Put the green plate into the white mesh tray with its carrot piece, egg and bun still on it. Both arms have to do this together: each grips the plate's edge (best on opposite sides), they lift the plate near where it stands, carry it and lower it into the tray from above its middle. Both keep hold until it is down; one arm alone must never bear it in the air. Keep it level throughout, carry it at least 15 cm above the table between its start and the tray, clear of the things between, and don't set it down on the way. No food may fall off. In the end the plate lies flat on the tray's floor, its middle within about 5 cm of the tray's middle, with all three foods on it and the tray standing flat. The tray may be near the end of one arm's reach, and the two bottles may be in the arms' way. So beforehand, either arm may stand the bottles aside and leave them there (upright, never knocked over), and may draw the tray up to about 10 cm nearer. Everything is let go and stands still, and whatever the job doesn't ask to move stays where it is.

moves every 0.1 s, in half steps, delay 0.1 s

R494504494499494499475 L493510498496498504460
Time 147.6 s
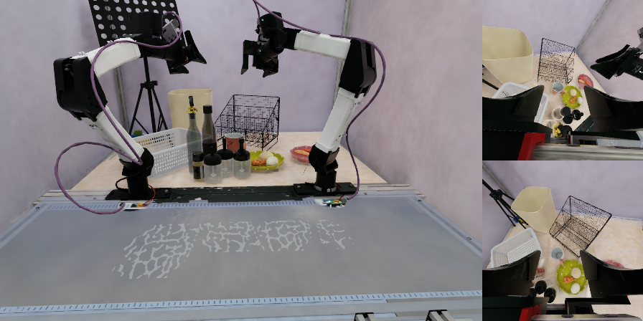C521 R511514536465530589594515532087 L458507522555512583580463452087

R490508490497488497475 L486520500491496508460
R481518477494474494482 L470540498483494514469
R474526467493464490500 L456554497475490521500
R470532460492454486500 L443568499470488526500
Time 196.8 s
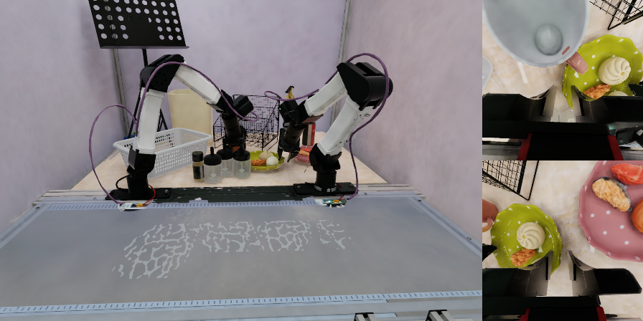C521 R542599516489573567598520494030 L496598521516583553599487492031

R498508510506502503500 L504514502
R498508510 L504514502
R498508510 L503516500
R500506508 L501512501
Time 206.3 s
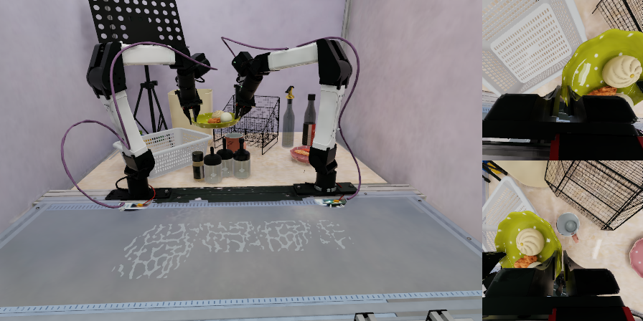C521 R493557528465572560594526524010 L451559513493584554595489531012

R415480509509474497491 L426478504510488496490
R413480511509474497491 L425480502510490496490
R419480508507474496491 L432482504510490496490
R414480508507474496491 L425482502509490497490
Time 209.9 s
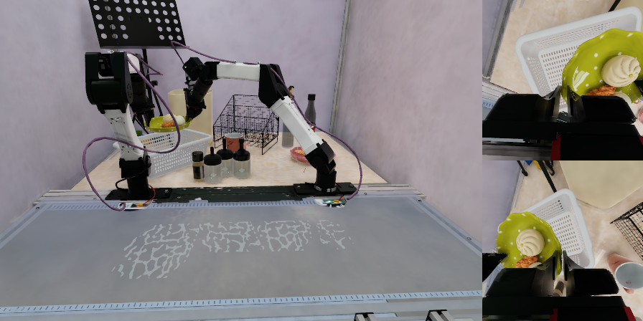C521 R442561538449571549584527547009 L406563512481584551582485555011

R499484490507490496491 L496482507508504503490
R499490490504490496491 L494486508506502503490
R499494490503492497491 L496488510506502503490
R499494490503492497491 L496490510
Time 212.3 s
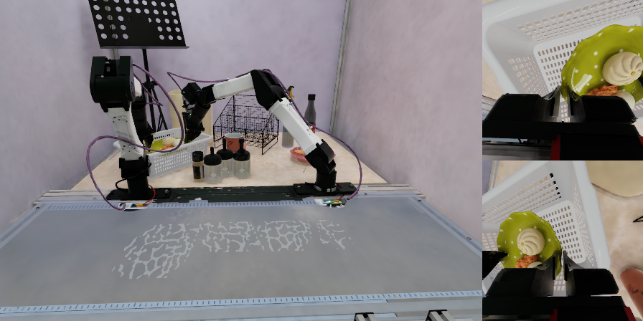C521 R439587538449574543582526551009 L404589510483588544583488555011

R491552511496504510491 L486536511503498509490
R493546510496504510491 L487530512503500509490
R494546508496506507491 L487530512503500506490
R494544508496504507491 L488530511
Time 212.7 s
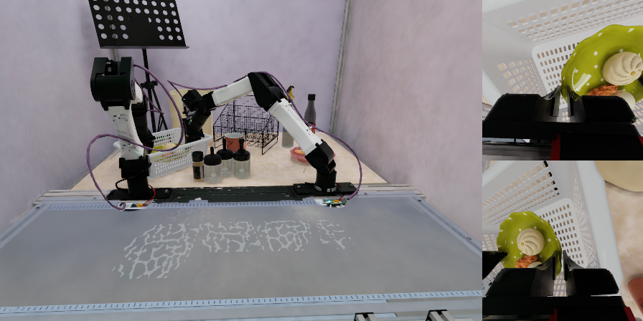C521 R439593538448574543581527551009 L403595510482588544583489555011

R496540507496504507491 L490526510
R497538506496504507491 L491524508
R497534506496504507491 L491518508
R498534507496504507491 L491520508
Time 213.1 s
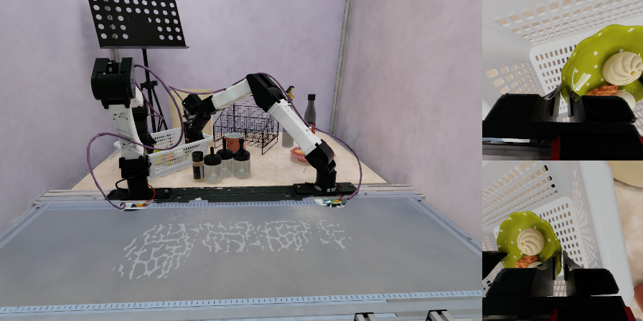C521 R438597538448574544581527551009 L403598510482588545583489555011

R498534507494504506491 L493520507
R497532506494504506491 L491518505
R498528504493504507491 L491512505
R498524504493504507491 L493508504
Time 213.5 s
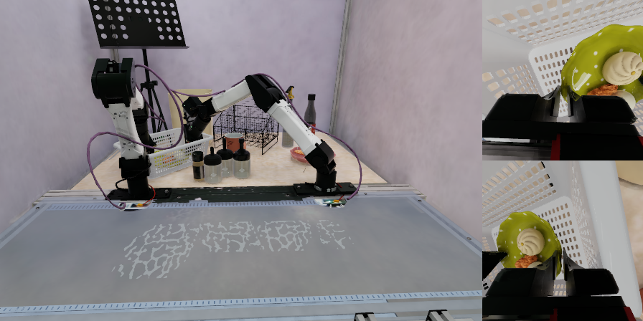C521 R438599538448573544581527551009 L403600510482587545583489555011

R500524503493504507491 L493508504
R500524503494504506491 L494508503
R500524503494504506491 L493508501
R501524501493504504491 L494508500
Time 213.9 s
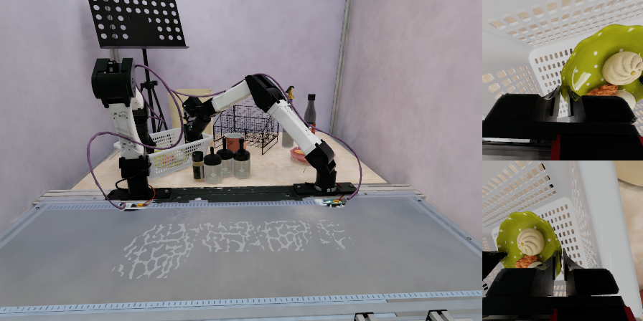C521 R438599539448573544581527551009 L403600511481587546583489555011

R501524501491504505491 L494508500
R501524501491504505491 L494508500
R501524501491504505491 L494508500
R501524501493504504491 L496508501
R501524501493504504491 L494508500
R501524501493504504491 L494508500
R503524500493504504491 L496508498
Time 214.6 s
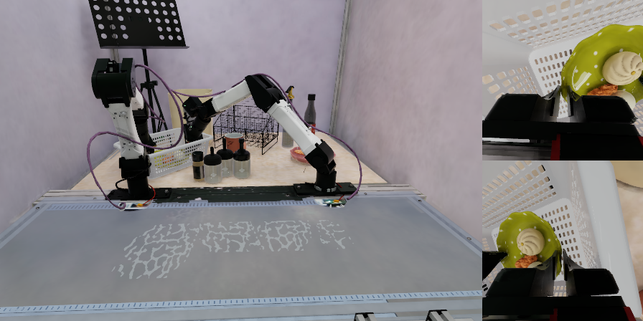C521 R438599539448572545581527551009 L403600511481587546583489554011

R503524500491504505491 L496508498
R503524500491504505491 L496508498
R503524500491504505491 L496508498
R503524500493504504491 L496508498
R503524500493504504491 L496508498
R503522497491504503491 L497508497
R504522499491504503491 L496508496
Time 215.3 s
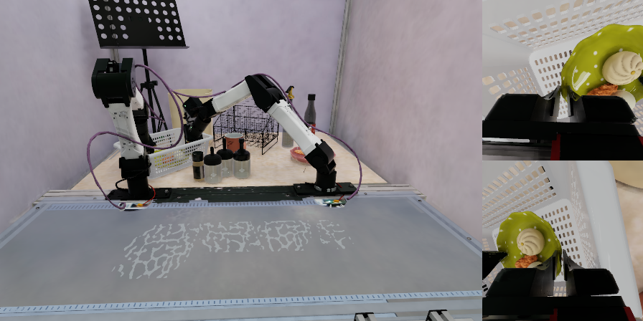C521 R438599539447572545581528551009 L402600511481586547583489554011

R503526497491504503491 L496512496
R504530499491504503491 L496516496
R503530497491504503491 L496516496
R504530496491504503491 L497516494
R504530496490504501491 L499516493
R504530496490504501491 L499516493496496501490
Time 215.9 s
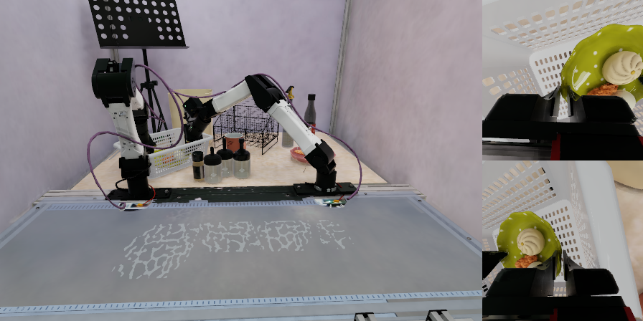C521 R438599540447571545581528551009 L402600512481586547584489554011

R506530494490504501491 L499516493494496500490
R506530494490504501491 L499516493494496500490
R506530494490504501491 L499516493494496500490
R506530494490504501491 L499516493494496500490
R506530494490504501491 L499516493494496500490
R506528494492504500491 L499516493494496500490
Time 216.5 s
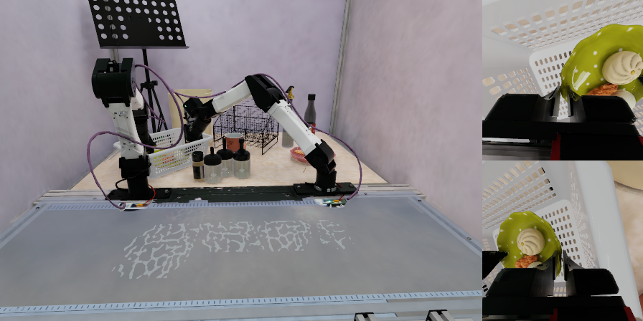C521 R438599540446571545581529551009 L402600512481586547584489553011

R504526493492504500491 L500516492494496500490
R507526493492504497491 L499518490494496500490
R506526492492504497491 L499518490494496500490
R504512496496502498515 L500508494497496500514
R501498499499500499515 L500498497500500500514
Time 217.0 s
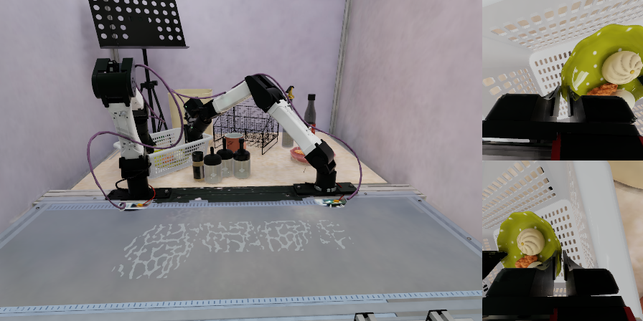C521 R438599540446571545581529551009 L402600512481586548584489553011

R501494499499500499514 L500494497499500499514
R501490501 L503488494
R501478504496506501500 L504478493
R503466506496506501500 L506466494
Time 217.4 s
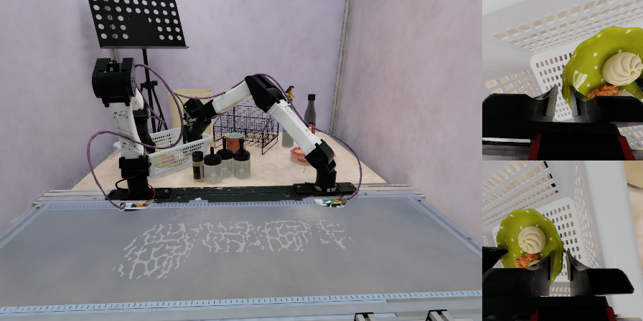C521 R437600539445571544579528554023 L401600513479585548585491553024

R503444506497506503500 L507446493
R498422507498506504500 L507428496
R501398504500508506500 L509408489
R506376503500508506500 L512400480497496494500
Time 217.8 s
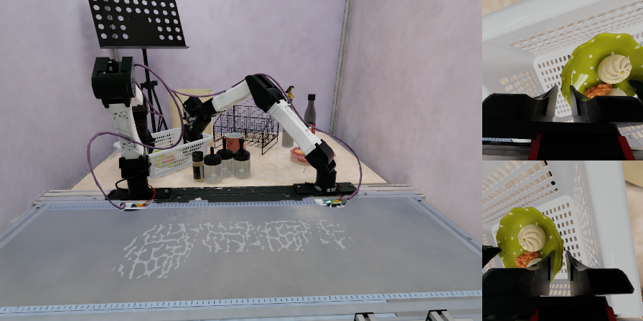C521 R438598538446573542580527554023 L401594514479585549585491552025

R516360493498508507500 L516394465494496494500
R526340487500508508500 L520392454492496494500
R523356489501508510500 L521426452490496493500
R524354488503508511500 L523434448489496491500
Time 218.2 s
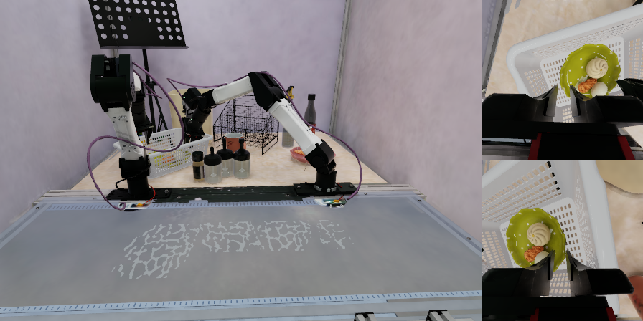C521 R440589537448575541580526554023 L400578515478583552585490552025

R524364488503508511500 L528440446487498493500
R529382484501508510500 L528436448489498491500
R527386485501508510500 L527432455493496493500
R520400492503510511500 L521456461495496491500
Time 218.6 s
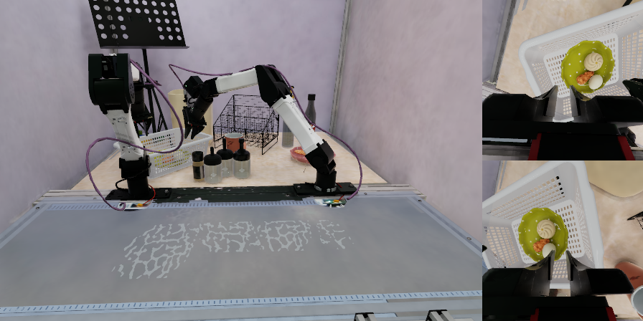C521 R442577534447574541580527554023 L402568511478584550585491552025

R516416496501510510500 L519478462492494491500
R511432500501510510500 L518490469493496493500
R508438503501510510500 L516490474496496493500
R507436504503510511500 L516488479499496493500
